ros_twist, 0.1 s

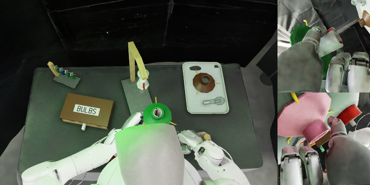R 266 -125 36, -1 64 -77, -100 -2 0, 67, tips -58 -56 200, -55 -136 200, -26 -78 97, -6 -80 91, 13 -86 81. L 349 -59 154, 5 -98 -18, 98 8 -16, 40, tips -48 73 196, -48 124 197, -25 79 97, -4 81 92, 15 86 82. Camera 48 38 1169, 40 -2 -92, -3 -100 0

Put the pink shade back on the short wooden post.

right_twist: {linear: {x: 0.000, y: 0.000, z: 0.000}, angular: {x: 0.00, y: 0.00, z: 0.00}}
right_gripper: {position: 0.035}
right_thumb: {thumb_x: 0.000, thumb_y: 0.000, thumb_z: 0.000}
right_index: {index_x: 0.000, index_y: 0.000, index_z: 0.000}
right_middle: {middle_x: 0.000, middle_y: 0.000, middle_z: 0.000}
right_ring: {ring_x: 0.000, ring_y: 0.000, ring_z: 0.000}
right_little: {little_x: 0.000, little_y: 0.000, little_z: 0.000}
left_twist: {linear: {x: 0.000, y: 0.000, z: 0.000}, angular: {x: 0.00, y: 0.00, z: 0.00}}
left_gripper: {position: 0.027}
left_thumb: {thumb_x: 0.000, thumb_y: 0.000, thumb_z: 0.000}
left_index: {index_x: 0.000, index_y: 0.000, index_z: 0.000}
left_middle: {middle_x: 0.000, middle_y: 0.000, middle_z: 0.000}
left_ring: {ring_x: 0.000, ring_y: 0.000, ring_z: 0.000}
left_little: {little_x: 0.000, little_y: 0.000, little_z: 0.000}
